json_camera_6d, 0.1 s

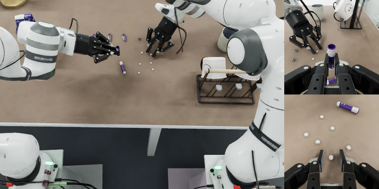R 41 -189 1159, -51 78 37, -74 -61 26, 33. L -103 -171 1019, 90 12 41, 5 92 -40, 12. Camera 998, 1 -40 -91
{"right": {"position": [0.041, -0.189, 1.159], "rotation": [-0.432, 0.139, -0.891, -0.744, -0.614, 0.265], "gripper": 0.033}, "left": {"position": [-0.103, -0.171, 1.019], "rotation": [0.423, -0.380, -0.822, 0.053, 0.917, -0.396], "gripper": 0.012}}

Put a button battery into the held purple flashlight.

{"right": {"position": [0.041, -0.189, 1.159], "rotation": [-0.432, 0.141, -0.891, -0.744, -0.613, 0.265], "gripper": 0.000}, "left": {"position": [-0.101, -0.172, 1.021], "rotation": [0.419, -0.385, -0.823, 0.051, 0.914, -0.402], "gripper": 0.000}}
